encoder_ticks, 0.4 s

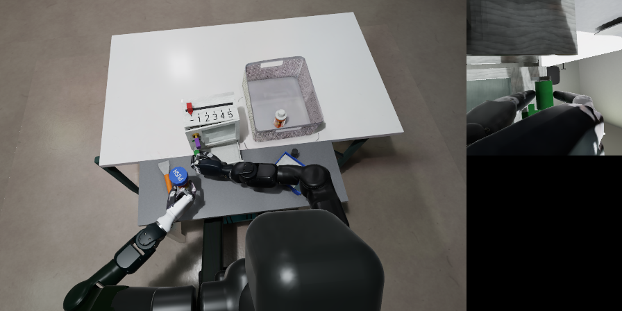R joints -71 -10 89 18 -97 11 -4, 493 182 109, 81 45 -38, -46 88 7, 21, tips -15 83 173, -17 130 182, -23 96 122, -42 99 120, -60 102 115. L joints -5 58 -36 -32 135 5 2, 376 235 127, 98 9 -15, 9 -100 -1, 44, tips -4 92 170, -6 152 180, 4 105 117, 24 109 118, 42 111 116. Camera 63 58 1043, 40 -1 -91, -8 -100 -2
1236,1932,3060,2249,947,2177,2000,21,-15,83,173,-17,130,182,-23,96,122,-42,99,120,-60,102,115,1991,2708,1638,1682,3580,2101,2072,44,-4,92,170,-6,152,180,4,105,117,24,109,118,42,111,116

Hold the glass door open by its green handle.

1294,1855,3029,2057,869,2134,2101,0,-15,83,173,-17,131,182,-23,96,122,-42,99,120,-60,102,115,1991,2708,1638,1682,3580,2101,2072,0,-4,91,170,-6,152,180,4,105,117,24,109,118,42,111,116
